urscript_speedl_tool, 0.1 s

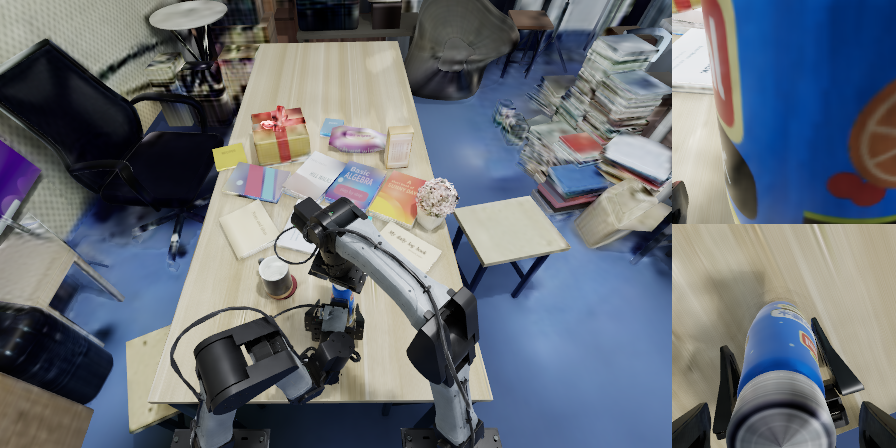R 2 675 385, 8 99 13, 91 -1 -42, 72. L -11 809 385, 12 24 96, 99 1 -13, 97. Camera 877, -1 78 63, 100 2 0

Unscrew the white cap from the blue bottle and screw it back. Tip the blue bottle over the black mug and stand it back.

speedl(in_tool([-0.001, -0.001, -0.010, 0.00, 0.00, 0.00]), a=5) # right
rq_move(63) # right
speedl(in_tool([-0.003, 0.004, -0.017, -0.04, 0.01, 0.02]), a=5) # left
rq_move(0) # left
